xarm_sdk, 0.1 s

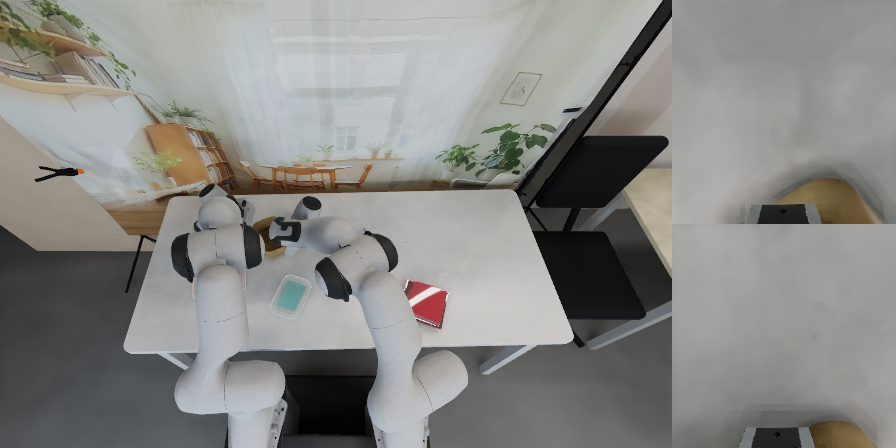R 613 167 30, 5 36 -93, -99 16 1, 0. L 626 336 48, -5 -37 -93, 99 -13 0, 0. Camera -148 -40 1255, 57 2 -82, 2 -100 -1
right.set_servo_cartesian([612.8, 167.4, 29.7, 179.2, 21.4, -99.4])
right.set_gripper_position(0)
left.set_servo_cartesian([625.9, 335.9, 48.3, -179.8, 21.8, 82.6])
left.set_gripper_position(0)

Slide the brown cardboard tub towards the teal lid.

right.set_servo_cartesian([605.3, 167.9, 37.8, 180.0, 21.9, -99.7])
left.set_servo_cartesian([629.4, 324.4, 38.3, -180.4, 22.8, 80.3])
